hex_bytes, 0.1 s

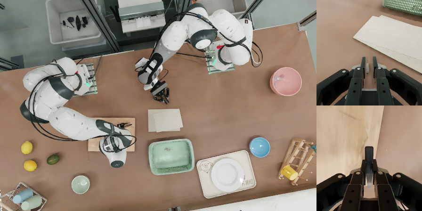R -251 1316 -37, -8 82 57, -13 -58 81, 12. L 57 1358 130, 52 47 -71, -80 -1 -60, 16. Camera 1380, 0 100 8, 100 0 0

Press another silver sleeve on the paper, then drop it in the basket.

800800800800800800FFF7FB7FF7FC7F980B801D2E
